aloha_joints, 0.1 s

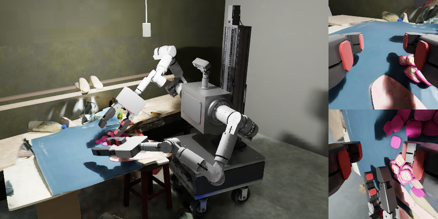R joints 55 100 123 88 117 -29 -19, 680 -132 104, 68 8 -73, -73 -8 -68, 106. L joints -125 -71 145 -103 -27 30 -16, 755 -5 68, 60 -77 -23, -79 -61 0, 106. Torso joints 44. Base. Camera 1000 1547 855, -36 -87 -34, -92 38 0
[-2.188, -1.231, 2.526, -1.789, -0.475, 0.530, -0.287, 1.00, 0.958, 1.743, 2.145, 1.531, 2.041, -0.514, -0.331, 1.00, 0.044, 0.000, 0.000, 0.000]

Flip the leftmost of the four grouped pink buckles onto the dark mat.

[-2.188, -1.231, 2.526, -1.789, -0.475, 0.530, -0.287, 1.00, 0.953, 1.743, 2.143, 1.527, 2.040, -0.514, -0.331, 1.00, 0.044, 0.000, 0.000, 0.000]
